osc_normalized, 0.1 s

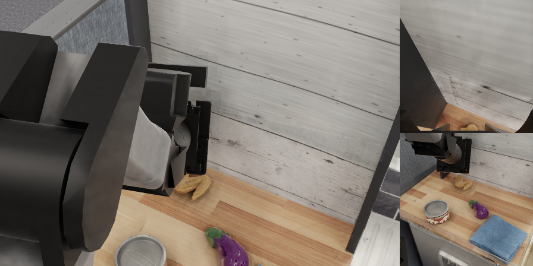R 409 129 40, 76 29 -58, 35 -94 0, 50. Camera -35 -141 612, 62 32 -71, 46 -89 0

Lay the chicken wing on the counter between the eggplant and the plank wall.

[0.001, 0.001, -0.017, 0.002, 0.001, 0.005, -0.33]
